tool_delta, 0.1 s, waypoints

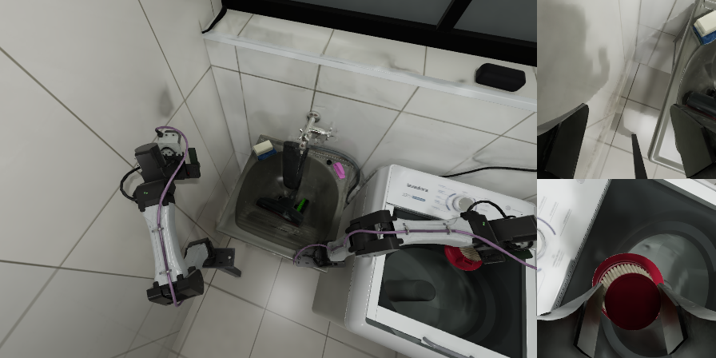R 663 717 130, 80 60 -1, 2 -4 -100, 58. L -307 669 404, 1 55 84, 100 1 -2, 87. Camera 970, -2 89 46, 100 2 0

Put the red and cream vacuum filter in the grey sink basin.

R480452442518500487472 L500500500
